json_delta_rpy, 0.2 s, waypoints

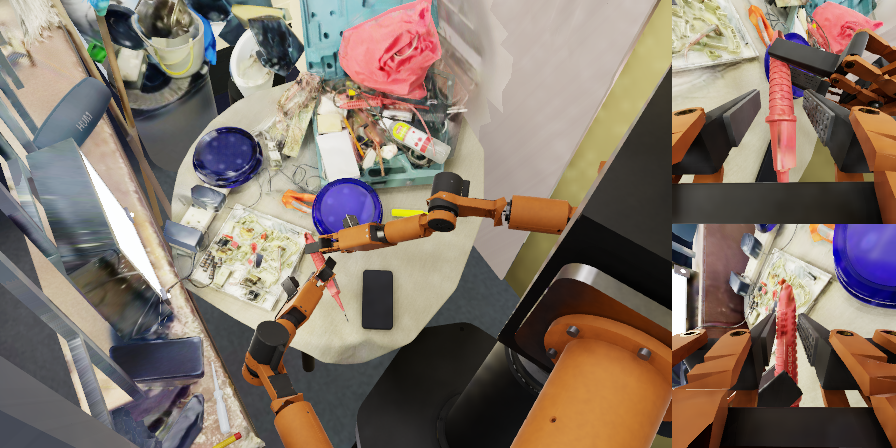R 485 -28 105, 68 25 -69, -40 -66 -64, 24. L 444 4 105, 24 -83 -51, -34 -56 76, 47. Camera 97 430 1202, 31 -42 -86, -81 -59 0

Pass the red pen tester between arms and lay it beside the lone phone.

{"right": {"position": {"x": -0.1, "y": 0.0, "z": -0.2}, "grip": 0.14}, "left": {"position": {"x": 0.2, "y": -2.2, "z": -1.6}, "rotation": {"roll": 0.4, "pitch": -0.1, "yaw": -0.3}, "grip": 0.68}}
